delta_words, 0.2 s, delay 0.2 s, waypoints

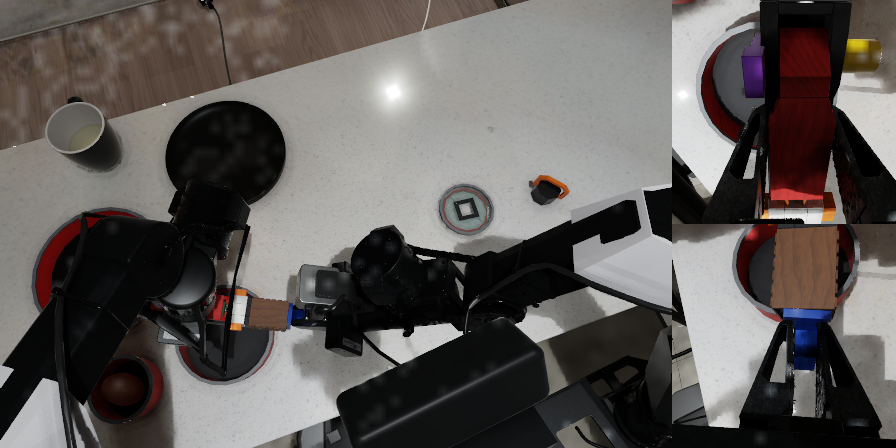R -43 595 77, -81 59 -3, 7 16 98, 12. L -181 586 87, -24 97 1, 8 1 100, 34. Camera 718, 0 95 32, 100 0 0

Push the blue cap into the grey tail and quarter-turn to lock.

R left 12 up 16 away 2 tipaway 9 cw 1 tipleft 4 close 12 L right 9 down 1 away 1 tipright 2 close 34
